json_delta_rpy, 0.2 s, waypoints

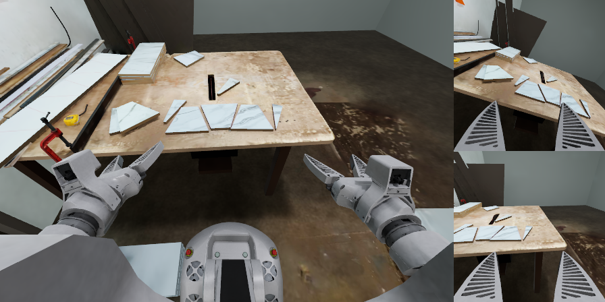R 218 -262 236, 93 -1 -37, -1 -100 0, 119. L 226 267 251, 94 2 -34, 13 -94 31, 119. Base. Head 0 48. Camera -107 24 635, 66 0 -75, 0 -100 0

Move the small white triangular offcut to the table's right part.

{"base": {"forward": 9.5, "left": 0.0, "turn_left": 0.0}}
